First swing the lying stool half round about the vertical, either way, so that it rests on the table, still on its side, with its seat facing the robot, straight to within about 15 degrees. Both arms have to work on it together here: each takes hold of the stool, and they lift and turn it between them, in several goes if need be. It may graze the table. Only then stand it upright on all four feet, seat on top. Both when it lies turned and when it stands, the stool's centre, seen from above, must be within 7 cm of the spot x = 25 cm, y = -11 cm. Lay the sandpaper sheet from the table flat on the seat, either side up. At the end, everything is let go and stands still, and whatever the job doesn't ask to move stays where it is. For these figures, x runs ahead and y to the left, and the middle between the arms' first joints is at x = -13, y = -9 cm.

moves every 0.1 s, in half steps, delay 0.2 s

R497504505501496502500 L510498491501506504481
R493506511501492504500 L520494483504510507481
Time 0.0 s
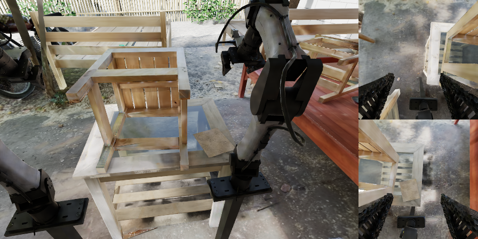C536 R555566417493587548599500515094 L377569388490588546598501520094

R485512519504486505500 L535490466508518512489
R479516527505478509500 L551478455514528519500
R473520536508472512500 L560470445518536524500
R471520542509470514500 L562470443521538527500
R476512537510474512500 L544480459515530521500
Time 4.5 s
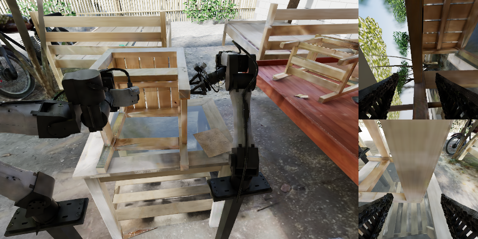C536 R514605463409542499497496600094 L445560385483501598498600499076

R491486484485498513500 L494500500
R491486484485500513500
R491490486487500512500
R493494490490500509500
R495498491491500505500
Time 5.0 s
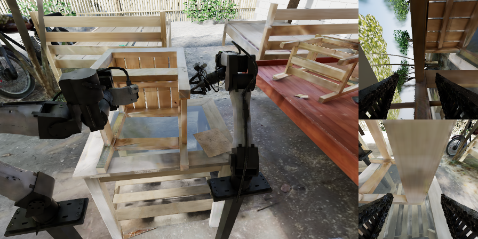C536 R513603462408538497496498600094 L444559385481500598499600500076

R498502494494500502500
R499504498
hold
R500504500
hold
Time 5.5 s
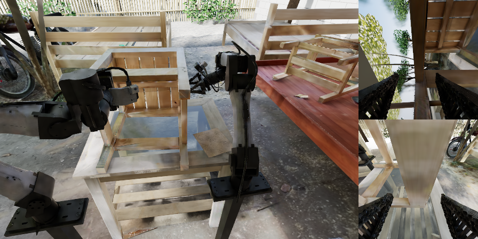C536 R513603461407535496497502600094 L444559385481500598499600500076

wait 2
R488506502 L498502515
R475512501 L494502529
R465514503 L494504540
R464506507 L502504539500506500500
R472492511508502500500 L510502532499510498500
R479482515511504501500 L513500527501510497500
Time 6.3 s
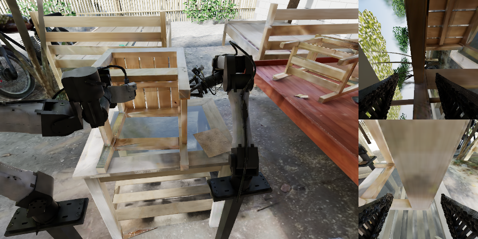C536 R509607459407536493495506600094 L441560389476500597498600499076

R485476513513504500500 L515498522501510496500
R487472512513504500500 L515498522501510497500
R487466511513504500500 L513494521501510496500
R486462509515504500500 L512492519503508495500
R486462509515504500500 L512490519503508495500
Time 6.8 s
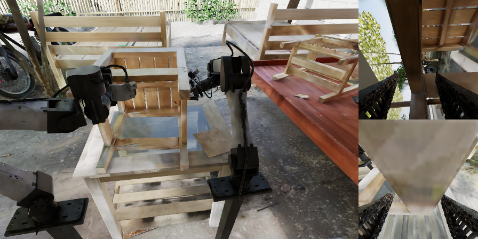C536 R504612460407536492495508600094 L440561394477501597496600498076

R490458509515502502500 L515490514503508495500
R495456512515502502500 L514486510502508493500
R499456511515502502460 L514484504504508492460
R501456510515502502460 L514484504504506492460
R500456508513502502460 L511484503504506492460
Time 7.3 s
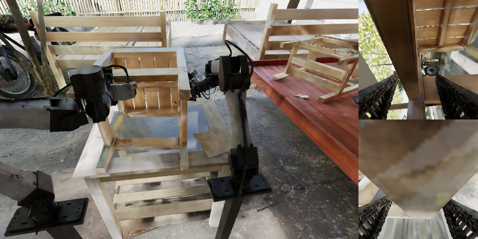C536 R502613460407536493495508600076 L440562396478501598496600498058

R499454504509502501460 L511484503504506492463
R499456504509502501460 L509492503501504497471
R499456504509502501460 L509498503499504503478
R499456504509502501490 L509498503499504504478
R499458504509502501490 L509498503499504504478
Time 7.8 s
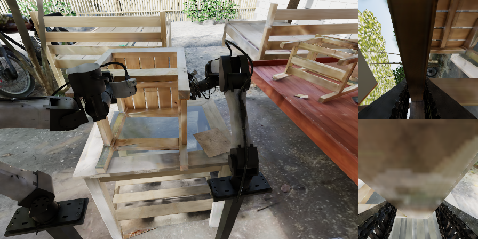C536 R502613460407537493495506600067 L440561396478500598501600500023

R499458503509502501490 L509498503499504504490
R499460503506502505490 L509498501
R499460503506502506490 L509498501
R499462503506502506490 L509498501499504504490
R498464501504502507490 L509498501497504505490
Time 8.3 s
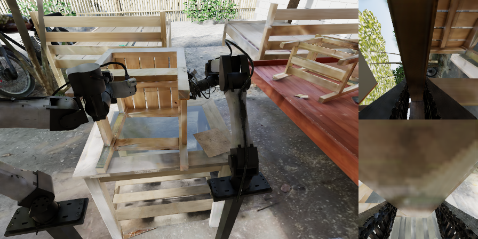C536 R502612461408539494495505600066 L440560397478500598501600500023

R496470501505500509490 L511498501498504507490
R494474502503500510490 L511500501496504508490
R492476502504498511490 L513500500497506509490
R492478502504498511490 L513500500497506509490
R492456500506498513490 L506470498503504497490
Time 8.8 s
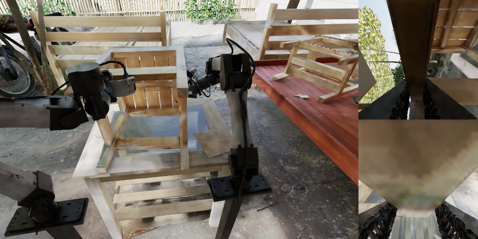C536 R503611461409541495497504600066 L439560397477500597503600501023

R490436501509498514490 L497442497512502484490
R487410500510498518490 L496418495515502481490
R484388497510496524490 L494394494516504478490
R486384483510500526490 L481374500523512478490
R490390469510506526490 L466364504528520475490
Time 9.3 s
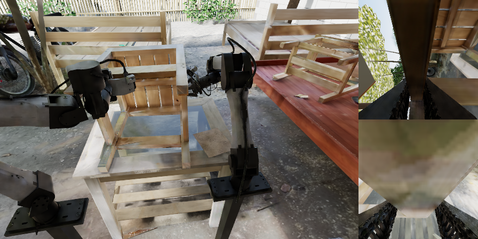C536 R504607461409541497498503600066 L439557397477500597505600501023

R489412466510506524490 L467378502528524475490
R491446457508512518490 L461384504531530480490
R488476454507514515490 L455390510533532484490
R494502447503522510490 L453394517536538487490
R498506453506526505490 L455390516539542490490
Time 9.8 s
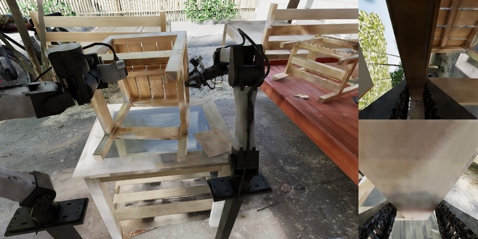C536 R509595456409539513514500599066 L434548401490498600508600502023

R497502457509530503490 L462388514542544495490
R499496463514532504490 L472382511548546500490
R496486466519532507490 L478382511550546505490
R495474470523534507490 L486382515552548511490
R494464475528536508490 L495386525552550513490
